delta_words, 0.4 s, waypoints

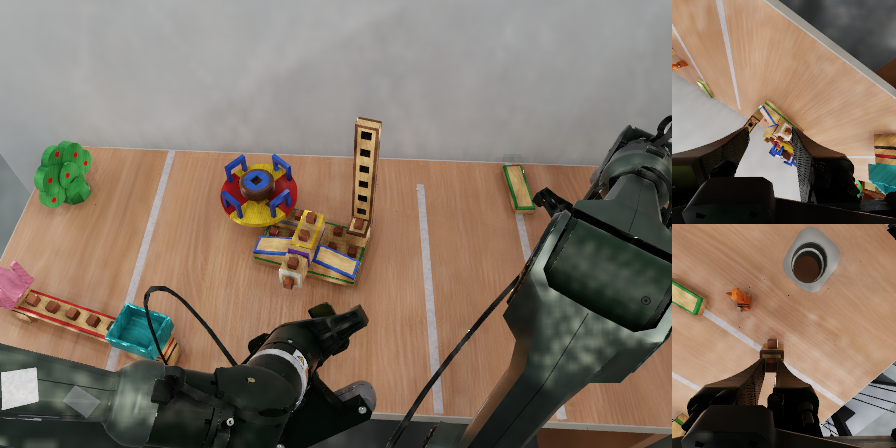R 321 639 388, -1 100 5, 55 5 -84, 13. L -31 589 269, 17 72 68, -86 45 -26, 53. Camera 712, 0 81 58, 100 0 0

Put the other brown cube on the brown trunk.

R left 159 up 39 near 1 tipaway 8 ccw 10 tipleft 5 close 13 L right 5 down 3 near 4 tipaway 12 cw 22 tipleft 16 open 1
